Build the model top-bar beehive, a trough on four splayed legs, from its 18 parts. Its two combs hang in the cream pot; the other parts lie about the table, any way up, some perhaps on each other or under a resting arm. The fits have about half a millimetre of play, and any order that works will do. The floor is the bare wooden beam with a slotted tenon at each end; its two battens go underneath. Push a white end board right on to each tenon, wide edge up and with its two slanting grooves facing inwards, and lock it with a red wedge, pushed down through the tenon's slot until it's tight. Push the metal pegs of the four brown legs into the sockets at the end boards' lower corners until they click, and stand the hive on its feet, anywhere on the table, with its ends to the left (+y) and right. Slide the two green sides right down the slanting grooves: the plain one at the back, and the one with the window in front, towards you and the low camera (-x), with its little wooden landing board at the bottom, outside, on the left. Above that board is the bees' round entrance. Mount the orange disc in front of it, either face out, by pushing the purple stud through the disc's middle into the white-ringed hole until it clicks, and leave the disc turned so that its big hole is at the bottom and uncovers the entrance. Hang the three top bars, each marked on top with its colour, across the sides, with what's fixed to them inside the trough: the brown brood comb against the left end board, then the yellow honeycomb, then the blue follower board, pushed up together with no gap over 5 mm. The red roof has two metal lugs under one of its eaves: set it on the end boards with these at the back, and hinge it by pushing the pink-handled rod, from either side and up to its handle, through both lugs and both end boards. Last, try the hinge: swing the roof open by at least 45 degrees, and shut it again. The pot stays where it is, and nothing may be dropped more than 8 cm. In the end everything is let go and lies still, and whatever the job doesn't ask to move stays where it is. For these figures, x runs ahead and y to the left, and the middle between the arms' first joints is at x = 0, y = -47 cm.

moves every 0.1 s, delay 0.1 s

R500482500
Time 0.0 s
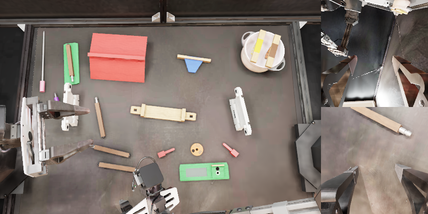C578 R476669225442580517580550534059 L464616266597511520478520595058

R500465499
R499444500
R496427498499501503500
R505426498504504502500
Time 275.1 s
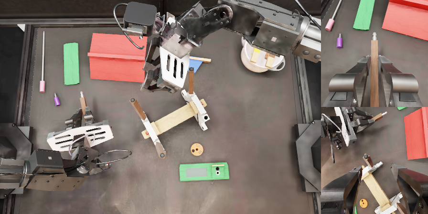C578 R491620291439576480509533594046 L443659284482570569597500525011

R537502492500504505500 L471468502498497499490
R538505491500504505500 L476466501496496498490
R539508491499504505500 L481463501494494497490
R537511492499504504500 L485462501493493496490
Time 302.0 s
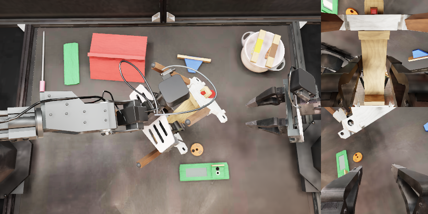C578 R551645276416554498518532593046 L511644273567574512454527585034

L517493486499502475490
R489497501499497505510 L515495488500501475490
R477495503497494510510 L513497491500499475490
R466492505495492514506 L507503496501497477490
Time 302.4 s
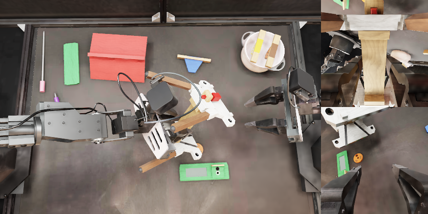C578 R549645276414551496515532593052 L515643270583554512463539584034

R460489507495491517500 L504507501502495478490
R471491505497494513500 L501506501503496486490
R470490505497494514500 L497503503504496486490
R465489506496493515500 L493505505505495484490
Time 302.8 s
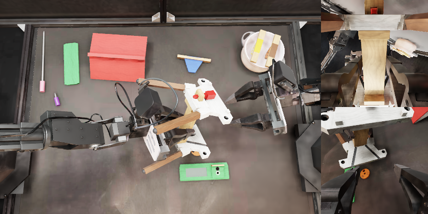C578 R538643277408537485501539592055 L516644271593534517468545583034

R472489505497494513500 L494503504505496487490
R473490504497494512500 L491504504506496490490
R473490504498493513500 L490502504506495490490
R473490504498493512500 L489502504506495491490
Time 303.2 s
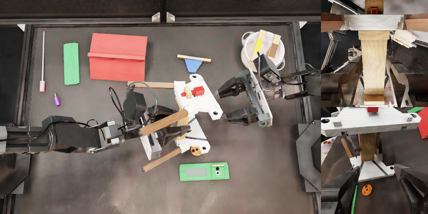C578 R529641279405523477488542590055 L514644273595518524470546584034

R477491503498494511500 L490502503505496493490
R480490502499495510500 L490503503504497495490
R483491501499496509500 L492502501504498495490
R486492500500497507500 L493504500504498497490
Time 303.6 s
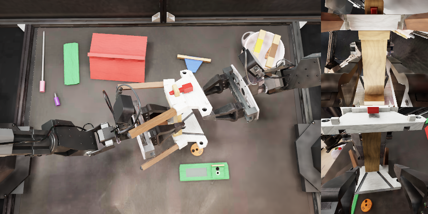C578 R520640280405510470477543587055 L510643275595507530470545584035

R491492500501498505500 L495504500504499498490
R493493500501498504500 L495503499503499499490
R493493501500498505500 L495503499503499499490
R491493501500497505500 L494504499503499499490
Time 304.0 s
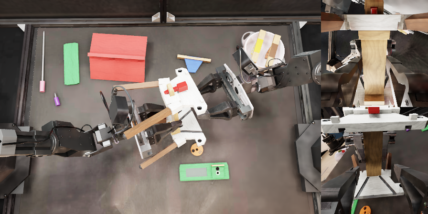C578 R517640281405506468474543586055 L509643276594504533469544584035

R490492500501497506500 L494503499504499498490
R492492499501498505500 L495503499503499499490
R496493499501498503500 L497504497
R498494499 L498504497
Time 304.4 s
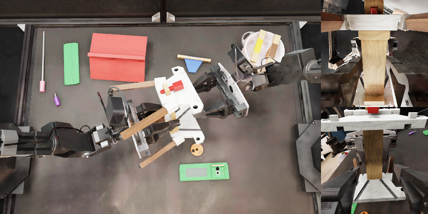C578 R515639281406502466470543585055 L508643276594501534469544584035

R499494499 L498505497
R499495498 L498504498
R499494499 L498505498
R500494499 L499503498
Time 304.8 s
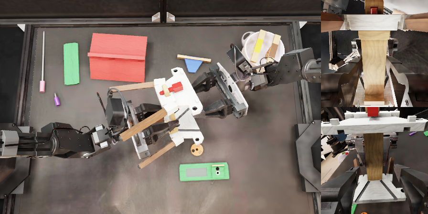C578 R515639281406502466470542585055 L507644276594501534469543585035

R500495499 L500500498
R500495500
R500497500
hold
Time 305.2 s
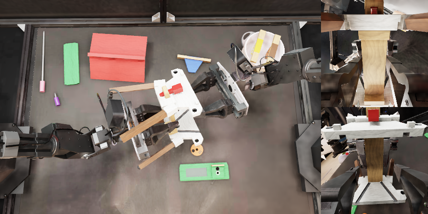C578 R515638281406501465469541586055 L507644276594501534469542585035

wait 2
R495500498
R489500496
R486501494
R485501495500501500500
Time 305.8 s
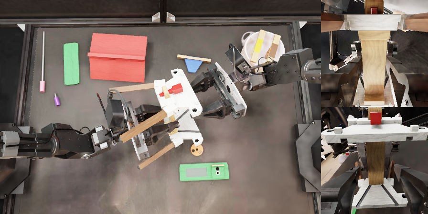C578 R513637280406501465468541586055 L507644276594501534469542585035

R485503495
R486505496499502499500
R490506497
R491505499
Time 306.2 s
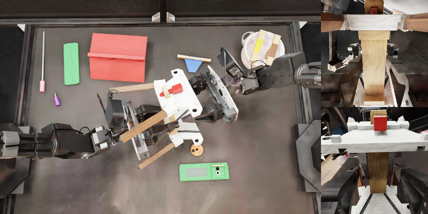C578 R508637278406500466469541586055 L507644276594502534469542585035

R491505500
R491505499
R494506499
R495506499
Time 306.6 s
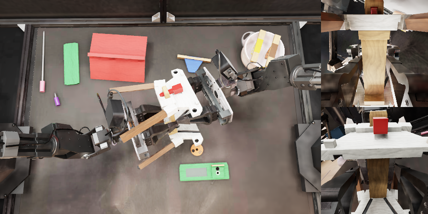C578 R505637277406500466469541586055 L507644276594502533469542585035

R495505499
R495505499
R495505499
R497505500
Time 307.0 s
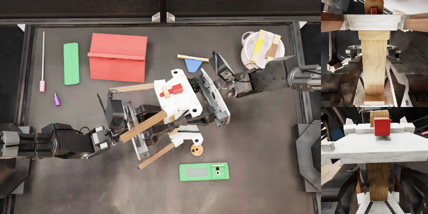C578 R504637276406500466469541586055 L507644276594502533469542585035

R498505501
R499506501
R499505501
R499505501
R499505502
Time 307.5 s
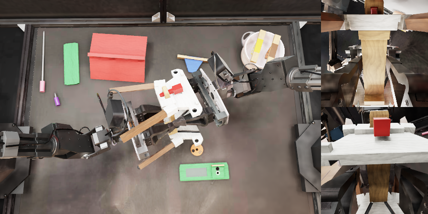C578 R503637276406500466469541586055 L507644275594502533469542585035

R499504500
hold
hold
hold
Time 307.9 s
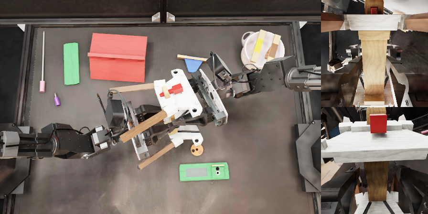C578 R503638277406501466470541586055 L507644275594502533469542585035

R500501500500500499460
R500500500500500500460
R500500500500500500460
R500499500500500500465
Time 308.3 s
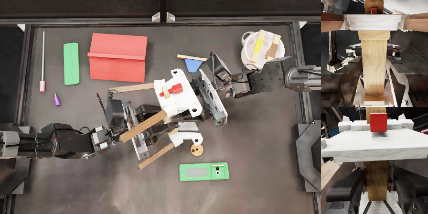C578 R503638277406502467470541586036 L507644276594502534469542585035

R500499500500500500465
R500500500500500500465
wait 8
L500500500500500499518
L500500500500500500518
L500501499500500500516
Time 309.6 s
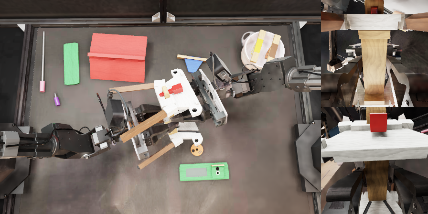C578 R503638277406502467470541586036 L507643276594501533469542585049

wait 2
L500502500
L500503501
L493502499
L488501496
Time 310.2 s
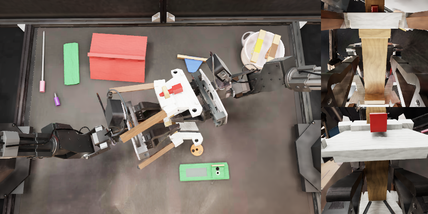C578 R503638277406502467470541586036 L507644276594501534469542585051

L488501496
L489498494
L489498494
L488499494
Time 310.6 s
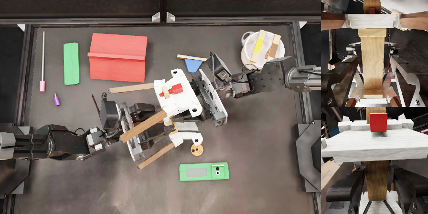C578 R503638277406502467470541586036 L503644275594501534468542585051

L489500494
L490499494
L490501494
L490500495
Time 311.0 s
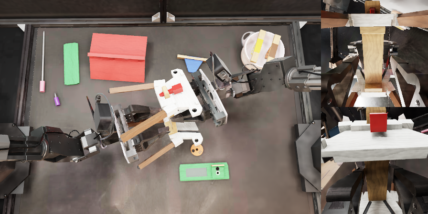C578 R503638277406502467470541586036 L500644274594501534469542585051

L492500495
L495499497
L497499497
L498500497
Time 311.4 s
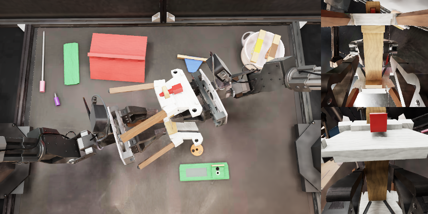C578 R503638277406502467470541586036 L499643273594501534469542585051

L498501498
L498501498
L498501499
hold
hold
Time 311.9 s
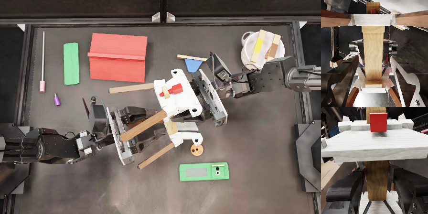C578 R503638277406502467470541586036 L498644273594501534469542585051

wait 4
R505497503505498497490
R511495507510497494490 L500499500
R516488514516496493490
R518485520520495493490
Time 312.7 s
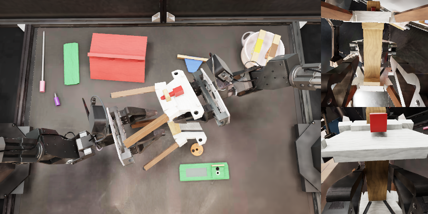C578 R506638277408510462468535588036 L498644273594501534469542585051

R518483520521494492490
R517483519521493492490
R515484518520493491490
R515483519520492490490
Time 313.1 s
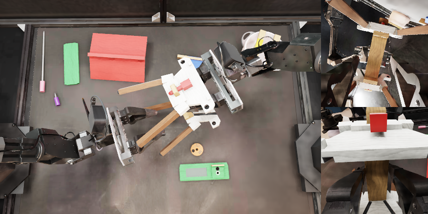C578 R512633283414528458462518591036 L498644273594501534469542585051

R514483518519492489490
R514484518518493487490
R514486514516494485490
R513486510515495484490
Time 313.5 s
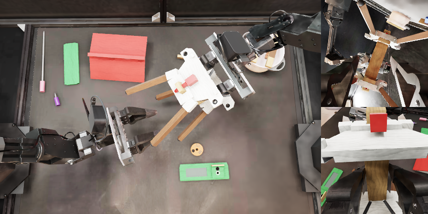C578 R517629287425550457454507588036 L498644273594501534469542585051

R511489505513495483490
R509491500512496482490
R507494497510498481490
R506495496510499481490
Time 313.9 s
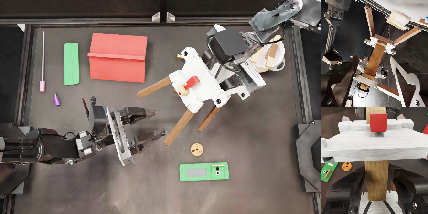C578 R521627288440569460451508587036 L498644273594501534469542585051

R505496499510502481490 L494497494499502502500
R504498502510504482490 L488495488498504505500
R502498506510506483490 L496485483497507509500
R501501508510507483490 L505481482496509513500
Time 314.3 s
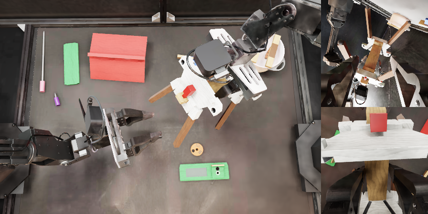C578 R524627286462587470456511589036 L496641269595507530470543585051

R499505509510509483490 L506476480497511515500
R497508509509510484490 L504472481498512515500
R493509509509512485490 L497470479500513515500
R491509509510513486490 L491469479502514515500
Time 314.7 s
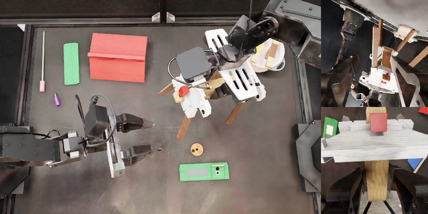C578 R525630288480596483470511595036 L496633261595526515475541588051

R491505506507508492490 L494479487502509510500
R489507503507509492490 L489480493503507510500
R486509503507513491490 L481479495505507513500
R483511499507513491490 L473476497507507516500
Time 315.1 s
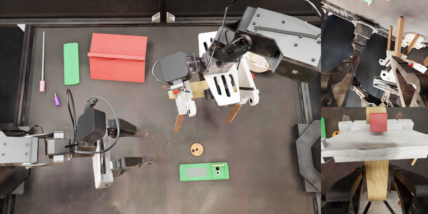C578 R523633289492599493486506599036 L490626255591541505480534592051

R481511495506512492490 L468479502508505518500
R486506497505507496490 L479486504506503512500
R489509498504505498490 L478489507506501513500
R490513500504505499490 L473490508508501515500
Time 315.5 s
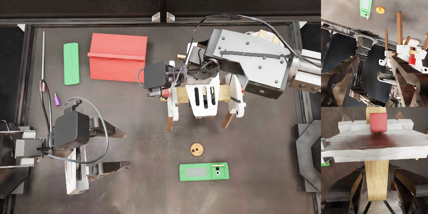C578 R519637286501600498497502600036 L480622255582556503480523595051

R491510501503504500490 L481491508506501511500
R492510501502501502490 L480493503505503512500
R494512502 L474496499504505515500
R495510502 L470498496504506518500
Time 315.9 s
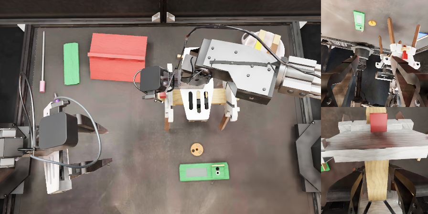C578 R517641286502600500500500600036 L469620256572570505481512597051

R498507501 L470501493504507520500
R498503501 L474503491503508520500
R498502501 L479504492503507519500
R498502501 L488503495502505513500
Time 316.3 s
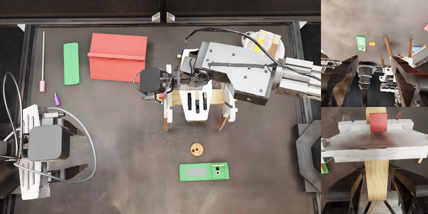C578 R517642286502600500500500600036 L458622253554584502488505599051

R498502501 L491505495501504512500
R498502501 L493505496501504511500
L494505495501503511500
L498503496501502507500
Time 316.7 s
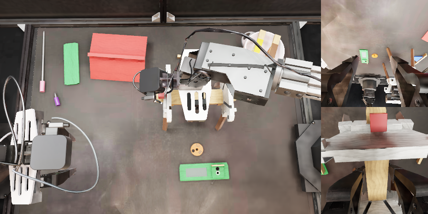C578 R517642287501600500500500600036 L454623252544590501493502600051

L499502497501502506500
L499502498501502506500
L499503498501502507500
L501502499501501505500
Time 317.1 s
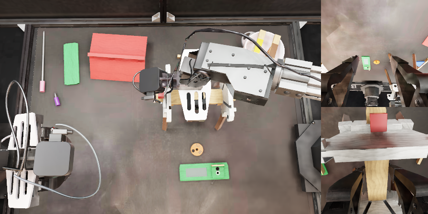C578 R517642287501600500500500600036 L451625250536593501496501600051

L501502498501502505500
L500502498501502506500
L501501498500501505500
L503500500
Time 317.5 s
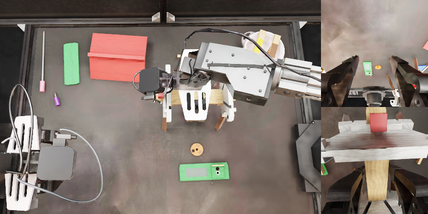C578 R517643287501600500500500600036 L449625249531595501498500600051

L505499500
L506500501
L505500501
L506500501
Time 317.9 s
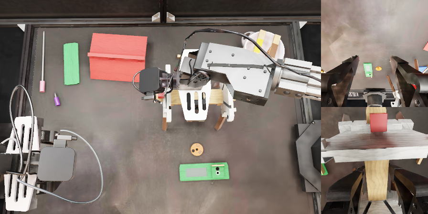C578 R517643287501600500500500600036 L449625249530595500498500600051

L504500501
L503500500
hold
hold
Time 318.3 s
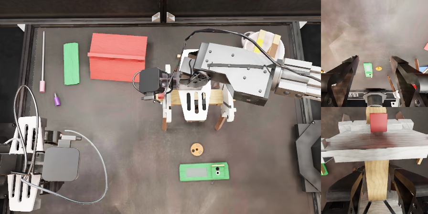C578 R517643287501600500500500600036 L450625249530596500498500600051

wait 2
R500502500
R500504501
R500506500
R501507500
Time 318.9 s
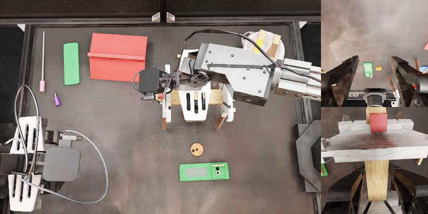C578 R516643287500600500500500600036 L450625249530596500498500600051

R501507500
R502507500
R501507500
R501508500
